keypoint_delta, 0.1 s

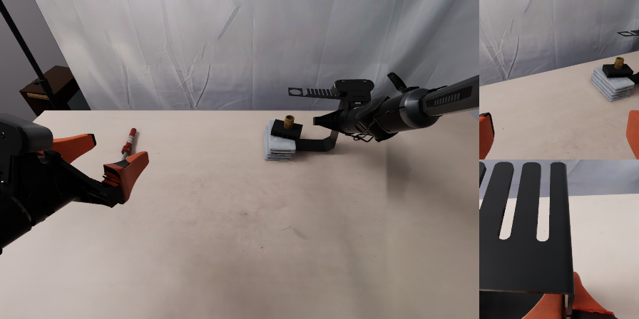R 267 388 535, 8 61 79, 100 -4 -6, 2. L -194 248 268, 39 21 90, 92 0 -40, 99. Camera 493, 0 71 71, 100 0 0

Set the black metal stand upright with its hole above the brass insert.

R497507502502502497494502498 L500500500500500500500500500
